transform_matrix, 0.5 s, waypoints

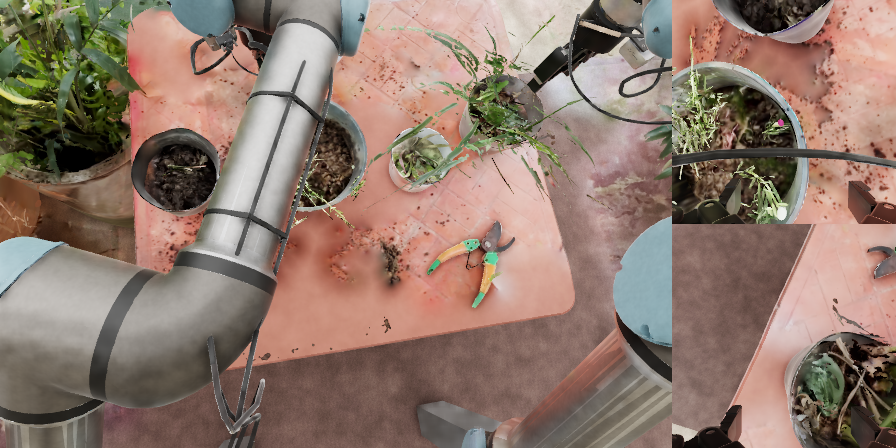R 686 -429 149, -8 17 -98, -39 90 19, 88. L 719 66 151, -27 -10 -96, 89 34 -29, 87. Camera 285 94 893, 24 -12 -96, -16 -98 8
right matrix: -0.916 -0.391 -0.084 0.686 -0.400 0.901 0.166 -0.429 0.011 0.186 -0.982 0.149; gripper: 0.088
left matrix: -0.353 0.895 -0.274 0.719 0.936 0.337 -0.103 0.066 0.000 -0.293 -0.956 0.151; gripper: 0.087

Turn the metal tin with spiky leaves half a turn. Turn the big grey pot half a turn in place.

right matrix: -0.918 -0.396 -0.003 0.691 -0.392 0.907 0.152 -0.429 -0.057 0.141 -0.988 0.174
left matrix: -0.350 0.895 -0.278 0.719 0.937 0.336 -0.098 0.066 0.006 -0.294 -0.956 0.163; gripper: 0.088
